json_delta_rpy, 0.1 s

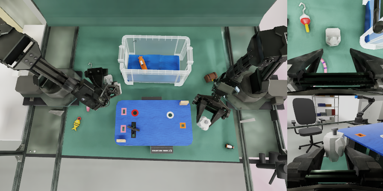R -184 -210 131, -88 47 10, 47 88 0, 41. L 3 218 73, 67 3 -74, 11 -99 6, 59. Camera -302 24 873, 30 2 -95, 2 -100 -1

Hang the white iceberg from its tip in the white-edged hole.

{"right": {"grip": 0.00}, "left": {"position": {"x": 0.2, "y": -0.3, "z": -0.4}}}
